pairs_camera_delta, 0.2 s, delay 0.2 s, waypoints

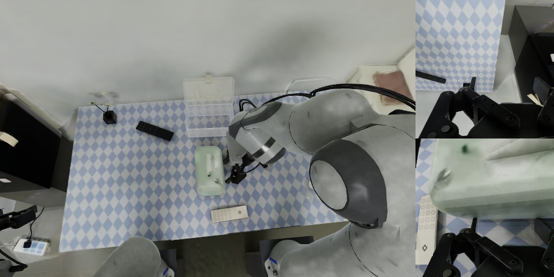R 68 138 955, -53 58 62, -7 -76 65, 87. L -524 200 660, -6 -8 100, -99 11 -5, 88. Camera 950, 0 -41 -91

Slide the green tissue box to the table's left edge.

R: position x=-38 y=+7 z=-10 rotation rx=+0.2 ry=+2.9 rz=+5.3 grip=-1 | L: position x=+0 y=+0 z=+0 rotation rx=+0.0 ry=+0.1 rz=+0.2
